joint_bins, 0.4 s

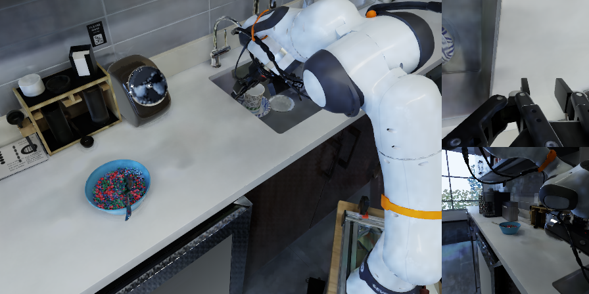R joints -17 26 -35 -110 67 138 -68, 500 -481 245, 54 0 -84, 40 88 25, 34. Camera 257 466 1022, 21 -65 -73, -95 -31 0

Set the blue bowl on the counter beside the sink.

144 114 128 115 112 135 160 98
